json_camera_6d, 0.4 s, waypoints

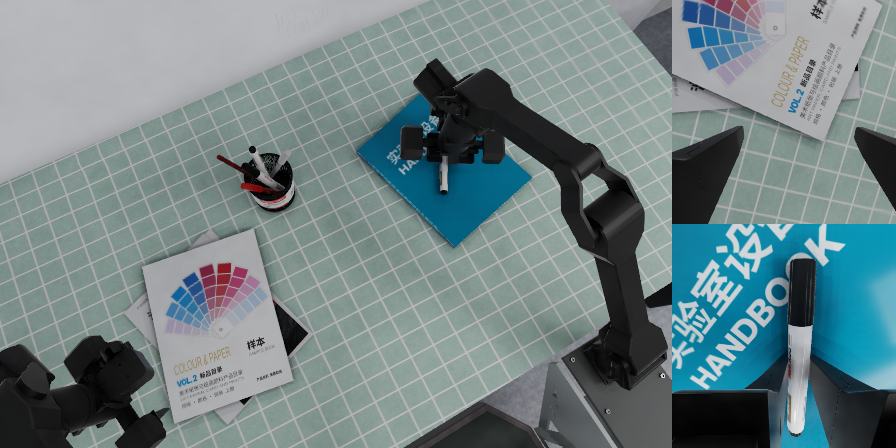R 213 -125 953, 1 28 96, 100 5 -2, 13. L -296 257 751, 29 15 95, 66 68 -31, 86. Camera 908, -1 -27 -96
{"right": {"position": [0.213, -0.125, 0.953], "rotation": [0.055, -0.959, 0.277, 0.998, 0.050, -0.024], "gripper": 0.013}, "left": {"position": [-0.296, 0.257, 0.751], "rotation": [0.690, -0.717, -0.097, 0.663, 0.681, -0.310], "gripper": 0.086}}

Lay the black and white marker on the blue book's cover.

{"right": {"position": [0.213, -0.125, 0.954], "rotation": [0.056, -0.959, 0.277, 0.998, 0.051, -0.025], "gripper": 0.028}, "left": {"position": [-0.296, 0.257, 0.751], "rotation": [0.690, -0.717, -0.098, 0.663, 0.681, -0.311], "gripper": 0.086}}
